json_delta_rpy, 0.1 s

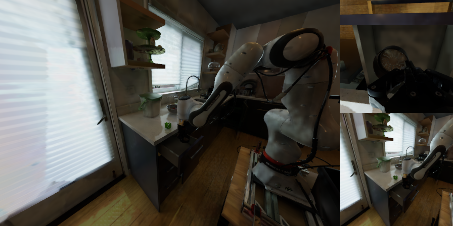R 501 143 -41, 9 -14 -99, 2 99 -14, 5. Camera 159 659 413, 63 -69 -36, -74 -68 1

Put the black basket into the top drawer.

{"arm": {"position": {"x": 2.2, "y": -0.4, "z": -10.6}, "grip": 0.00}}
